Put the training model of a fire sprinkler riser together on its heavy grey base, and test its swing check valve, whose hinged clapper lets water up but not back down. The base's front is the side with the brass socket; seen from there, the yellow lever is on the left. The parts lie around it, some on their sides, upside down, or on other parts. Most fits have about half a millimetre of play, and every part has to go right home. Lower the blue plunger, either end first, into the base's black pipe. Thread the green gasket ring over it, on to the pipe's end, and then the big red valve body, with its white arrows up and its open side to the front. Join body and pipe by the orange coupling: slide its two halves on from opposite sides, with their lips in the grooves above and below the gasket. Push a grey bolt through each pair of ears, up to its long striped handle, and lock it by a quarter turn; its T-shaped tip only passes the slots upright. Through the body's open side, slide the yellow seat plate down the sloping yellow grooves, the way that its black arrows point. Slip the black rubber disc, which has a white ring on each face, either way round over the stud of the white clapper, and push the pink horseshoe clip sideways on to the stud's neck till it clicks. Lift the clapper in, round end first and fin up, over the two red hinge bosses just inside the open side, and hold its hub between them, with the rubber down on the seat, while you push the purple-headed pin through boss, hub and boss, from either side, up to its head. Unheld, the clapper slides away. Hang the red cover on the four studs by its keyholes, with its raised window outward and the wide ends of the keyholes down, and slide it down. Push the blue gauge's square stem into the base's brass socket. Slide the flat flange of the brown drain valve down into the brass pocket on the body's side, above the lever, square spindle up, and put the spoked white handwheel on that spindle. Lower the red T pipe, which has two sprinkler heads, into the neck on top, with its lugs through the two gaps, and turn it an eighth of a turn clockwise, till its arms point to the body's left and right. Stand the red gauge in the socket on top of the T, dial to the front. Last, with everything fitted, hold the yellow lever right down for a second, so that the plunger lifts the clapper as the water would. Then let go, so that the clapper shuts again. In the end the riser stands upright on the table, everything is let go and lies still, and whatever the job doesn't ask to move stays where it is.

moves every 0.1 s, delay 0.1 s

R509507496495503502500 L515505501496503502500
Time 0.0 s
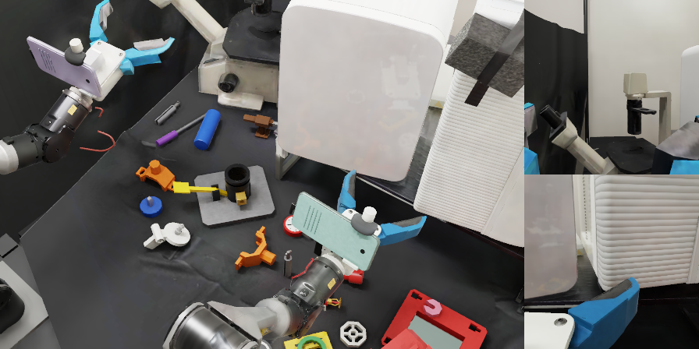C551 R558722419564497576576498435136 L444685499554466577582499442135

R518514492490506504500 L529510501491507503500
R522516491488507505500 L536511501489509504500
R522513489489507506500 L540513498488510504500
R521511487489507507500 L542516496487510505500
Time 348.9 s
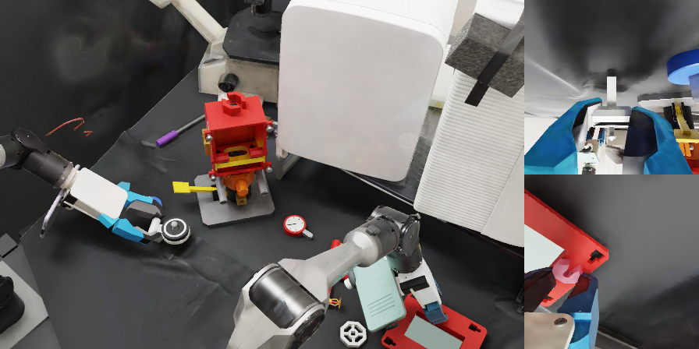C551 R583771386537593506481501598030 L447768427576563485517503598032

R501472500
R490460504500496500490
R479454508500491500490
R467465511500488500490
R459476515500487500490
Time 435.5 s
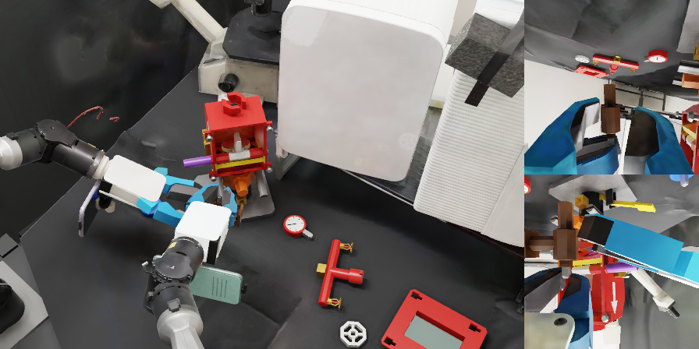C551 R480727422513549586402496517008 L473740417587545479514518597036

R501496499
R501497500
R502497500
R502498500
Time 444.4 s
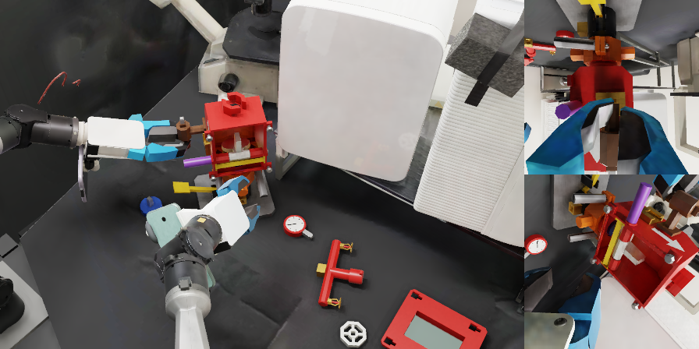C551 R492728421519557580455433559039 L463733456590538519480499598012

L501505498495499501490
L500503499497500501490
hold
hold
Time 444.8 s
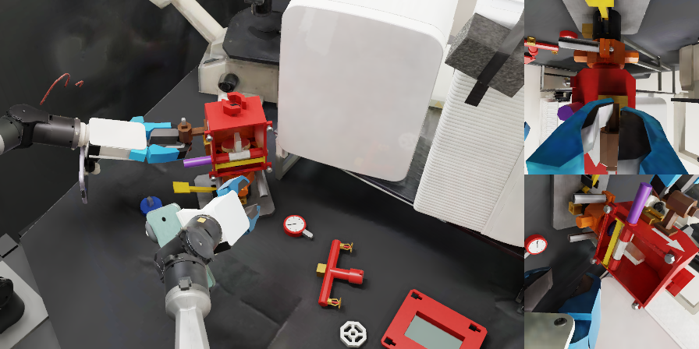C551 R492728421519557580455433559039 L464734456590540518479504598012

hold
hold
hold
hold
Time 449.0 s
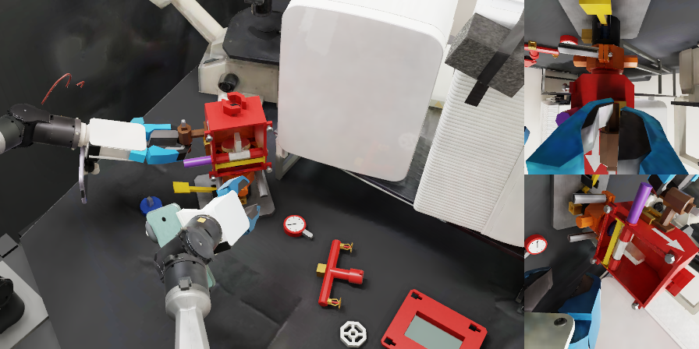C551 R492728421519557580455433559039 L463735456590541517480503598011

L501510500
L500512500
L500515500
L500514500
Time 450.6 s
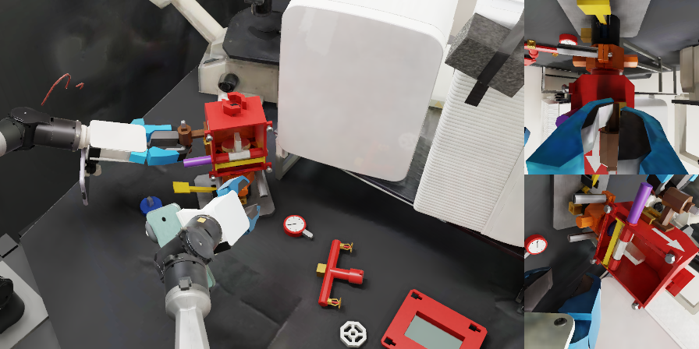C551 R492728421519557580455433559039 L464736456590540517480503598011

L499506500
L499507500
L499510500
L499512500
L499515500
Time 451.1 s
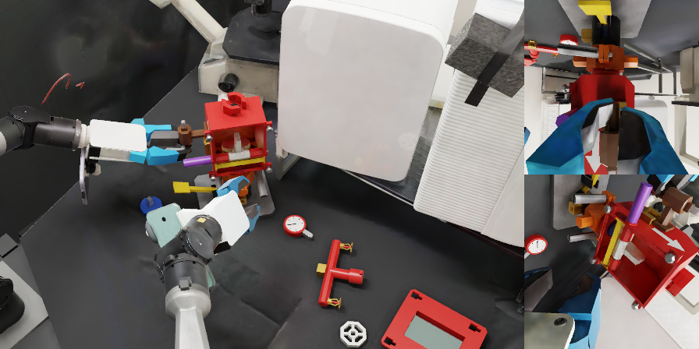C551 R492728421519557580455433559039 L464736456590539517480503598011

L499517500
L498517500
L498519500
L498522500
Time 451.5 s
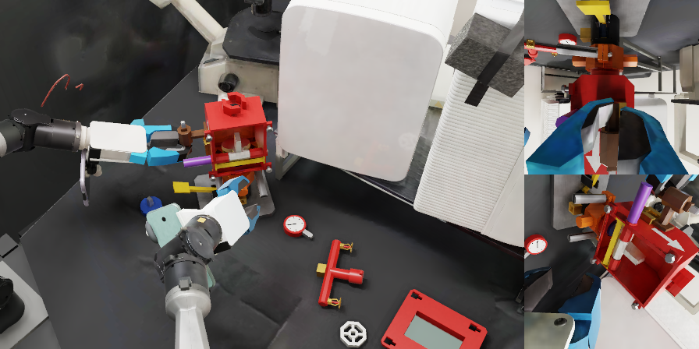C551 R492728421519557580455433559039 L464736456591538518480502598011

L498521500
L498523500499500503490
L498525499498500503490
L498525499498500504490
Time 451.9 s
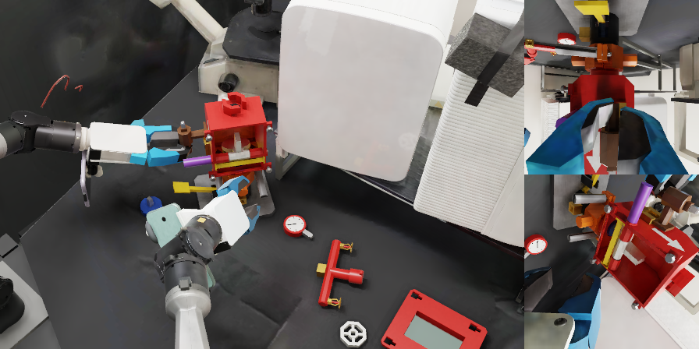C551 R492728421519557580455433559039 L464736456591537518480502598011

L498526499498500504490
L500500500500500500490
L500500500500500500490
hold
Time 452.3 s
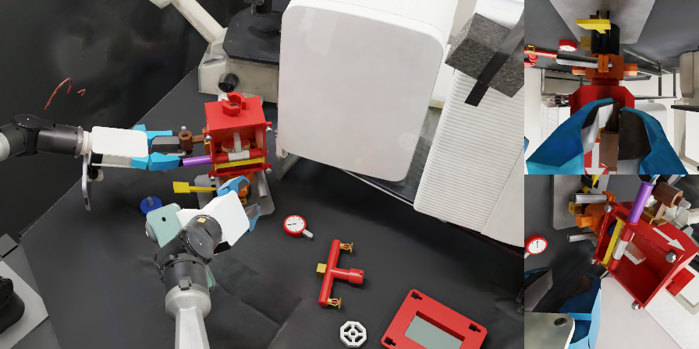C551 R492728421519557580455433559039 L464740456591539517480503598011

hold
L499499500499501503490
L498499500499501506490
L499502500499501505490
L499504499
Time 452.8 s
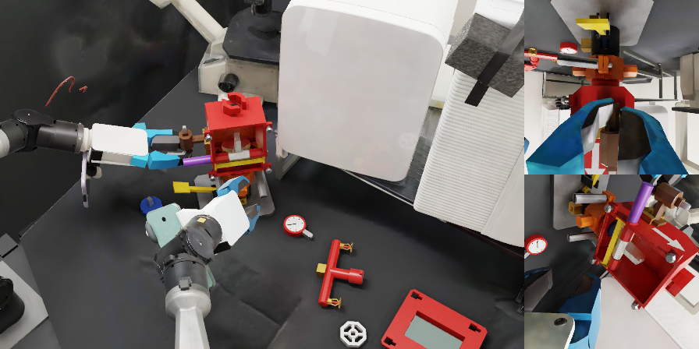C551 R492728421519557580455433559039 L464740456589542516481503598011

L500506499
L500507499
L500509499
L500510499
L500511499
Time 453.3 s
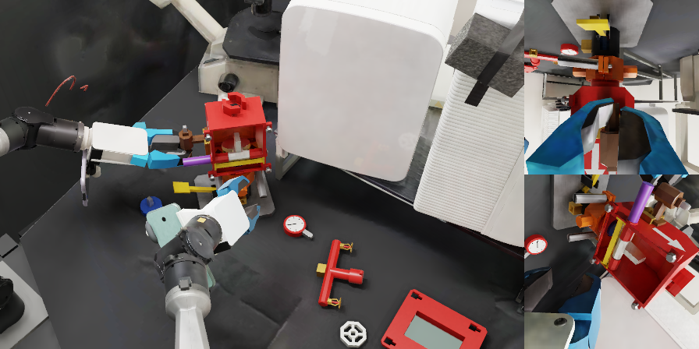C551 R492728421519557580455433559039 L463740456589542516481503598011

L500511499
L500510499
L500510499
L500509499
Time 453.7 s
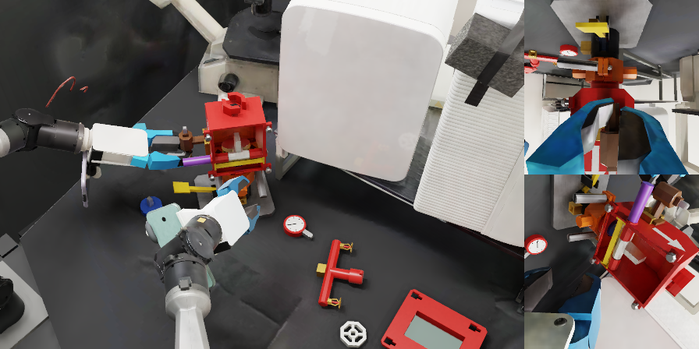C551 R492728421519557580455433559039 L463741456589542516481503598011

L500509499
L500508499
L500506499
L500505499
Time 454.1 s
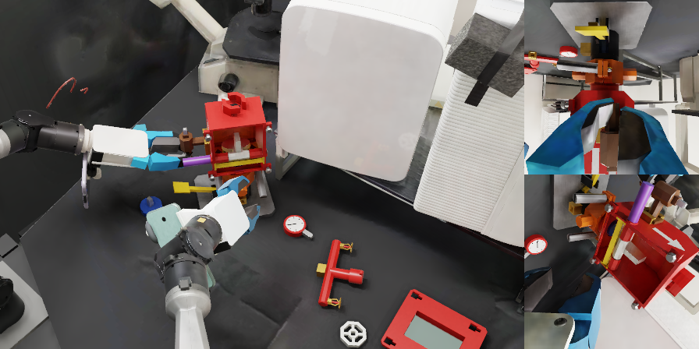C551 R492728421519557580455433559039 L463742456589542516481503598011

L500504499
L500503499
L500503500
L500502500
L500502499
hold
hold
hold
L500500500
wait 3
L499500500
L499501499500499500490
L498502499
L498503499
L498503499
L498503499
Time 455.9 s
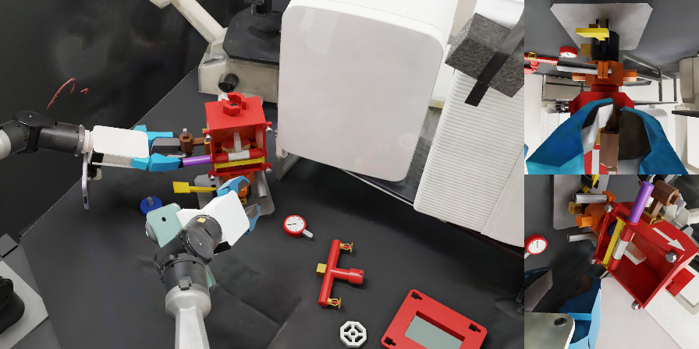C551 R492728421519557580455433559039 L464742456589542517480503598011

L498501500
L499500499
L499499500
L500498500
L499498500
L499498500
L500498500
L499498500
L499498500
hold
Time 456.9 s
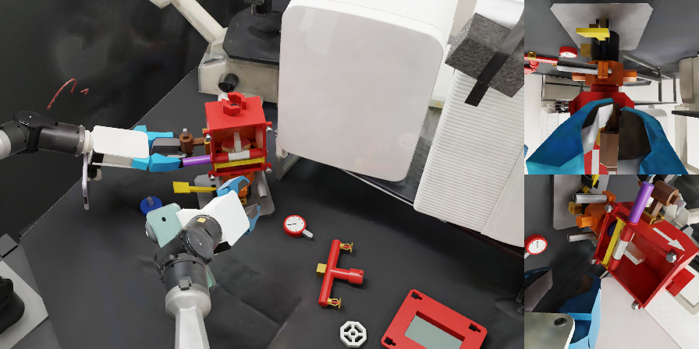C551 R492728421519557580455433559039 L464742456589542517480503598011

hold
hold
hold
hold
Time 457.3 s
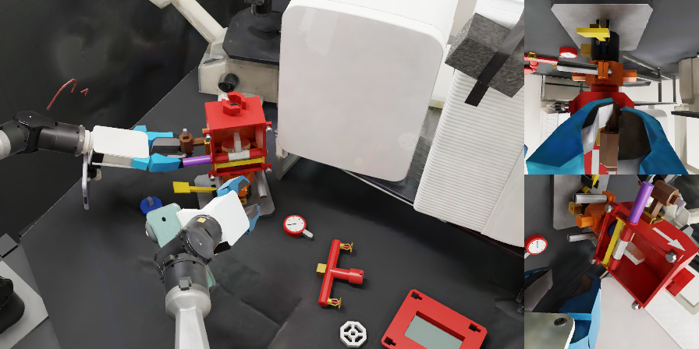C551 R492728421519557580455433559039 L464742456589543517480503598011

hold
R502501514505501505500 L500499500500500500517
R503502527510502509500 L500499500500500500516
R500506533512500513506 L488503497501500500511
R496509533512498515506 L476505496
R490511526510496515512 L466508492501497501500
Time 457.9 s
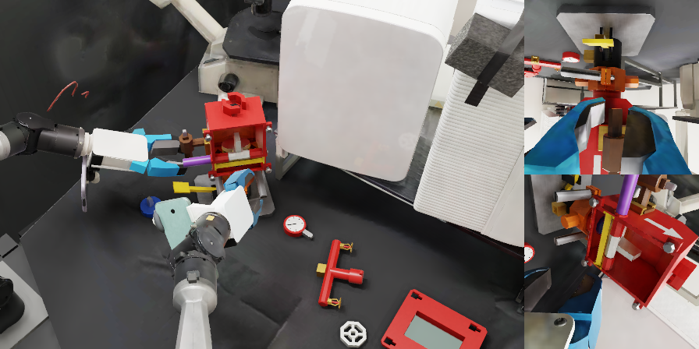C551 R494731430514550585466422552044 L460745455588545516479505598026

R486514520508494516510 L462507490501496503500
R486512514505494513505 L468505490501496504500
R483515510503494514510 L469507488499493507500
R480518507501493517509 L467511487498489510500
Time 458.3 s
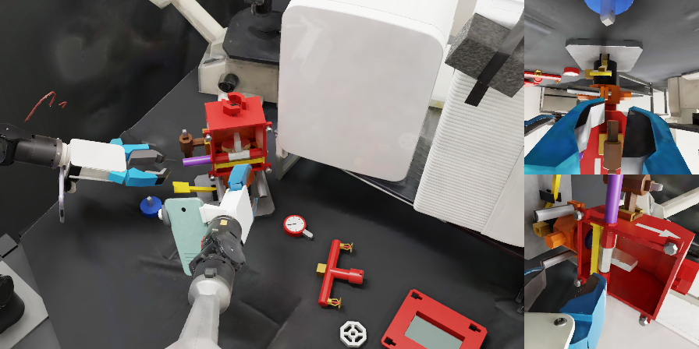C551 R491736435504545589477414545056 L450749452585549520475503597026

R483514503501494513500 L474508492498490508500
R481516499499493514508 L476516496498488509505
R479518496498493515508 L476522497498487511505
R483515496498494513500 L481518499499489509500
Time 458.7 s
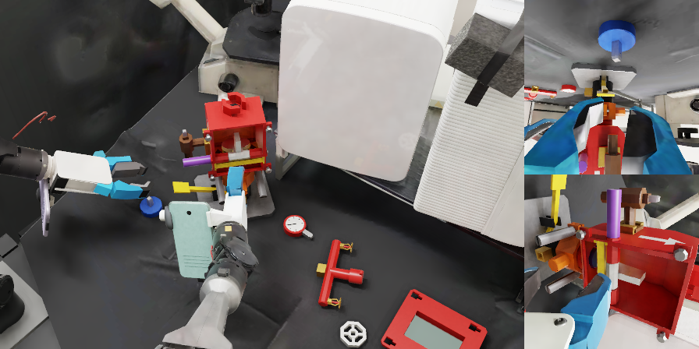C551 R486742436490544589491410543069 L440756447574561528462503593031

R479516493497494514507 L489520501500493506500
R477517490496493517507 L495522504501496502500
R474519486495493520500 L498514505502497500500
R471520483494492521500 L500504506503499500500
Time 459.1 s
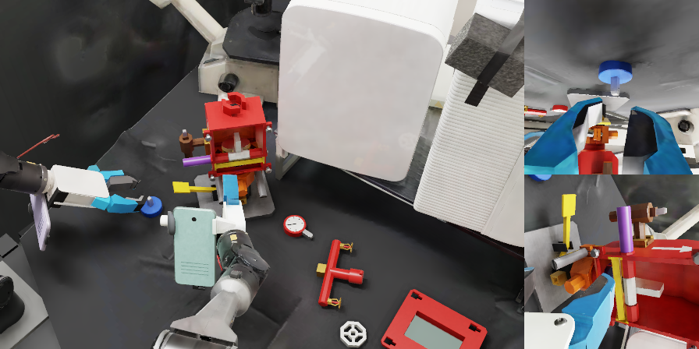C551 R480747434478544587503411545075 L436764446568566531457502590031

R470517480493492520500 L502497507
R471515479492493520500 L502495506
R480509485495495514500 L502495505
R482507485495496513500 L502495506
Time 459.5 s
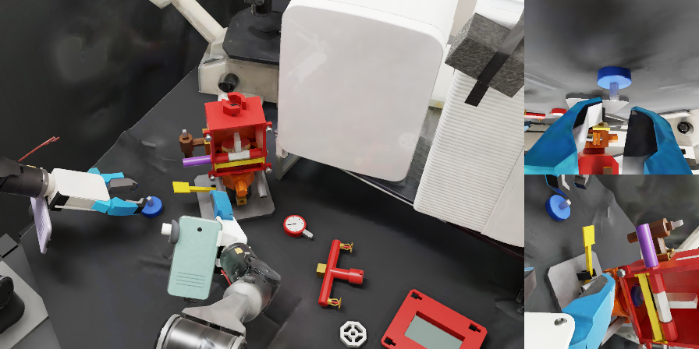C551 R472753428462543582519417552076 L436765446568566532457501590031

R483505485495496512500 L502495505
R483505484494496513500 L502496504
R487504488496496509500 L501497503
R489503490497497507500 L500498501
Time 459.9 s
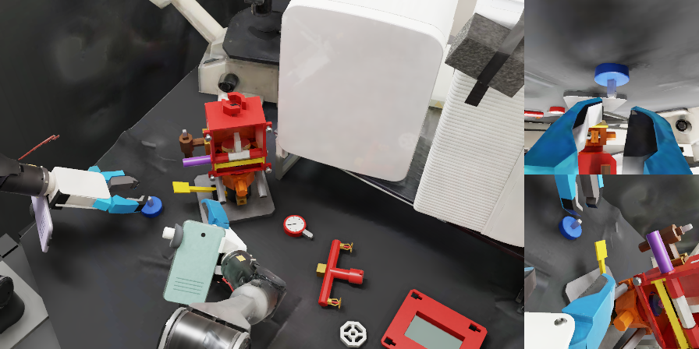C551 R467755424454541579528423557076 L436764447568566533457500590031

R490502490497498507500 L500499500
R490502490497498507500
R490502491497498507500
R491502491497498506500
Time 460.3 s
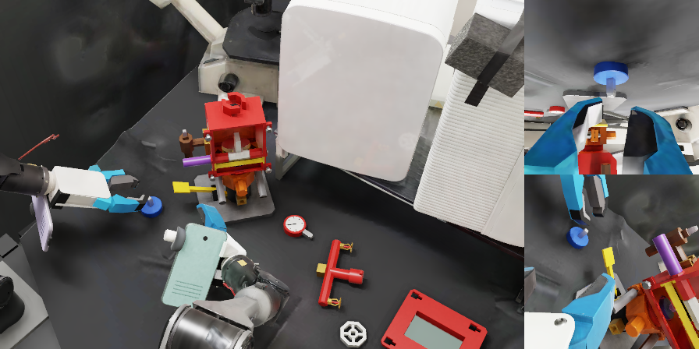C551 R464755421449539577533427560076 L437764447568565533457500590031

R491502491497498506500
R491502491497498506500
R493501494498498504500
R495501496499498502500
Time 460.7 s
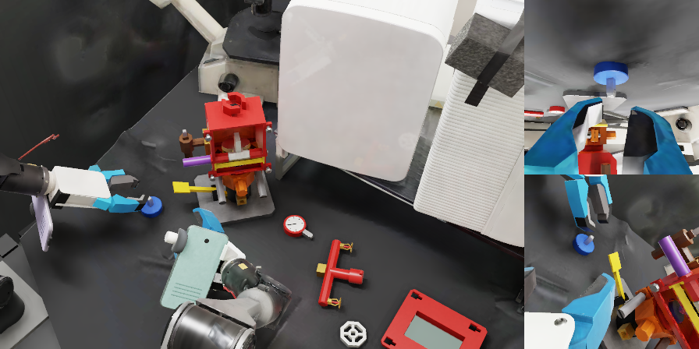C551 R462756419446538575536430562076 L437764447568565533457500590031

R497500497
R498500498
R498500499
R498499499
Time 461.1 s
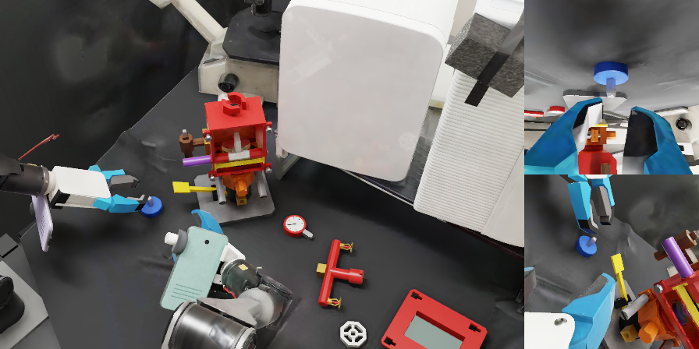C551 R462756419445538574536431562076 L437764447568565533457500590031

hold
hold
hold
hold
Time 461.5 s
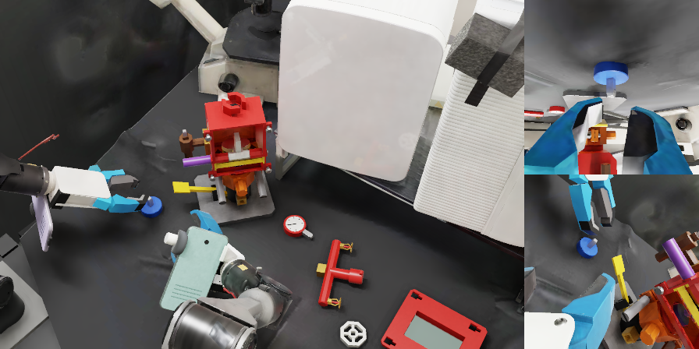C551 R461756419444538574536431563076 L437764447568565533457500590031

hold
L501502502499493501500
L501504502498486502500
L501504503497483502500
L499505504498483502500
L498503505499486502500
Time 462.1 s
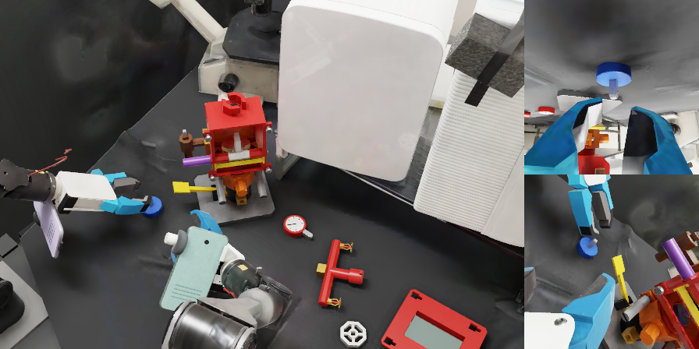C551 R461756419444538574536431563076 L438765447562568539446502584031

L498502505500488501500
L499500505500489501500
L500499504501490501500
L501498504501490501500
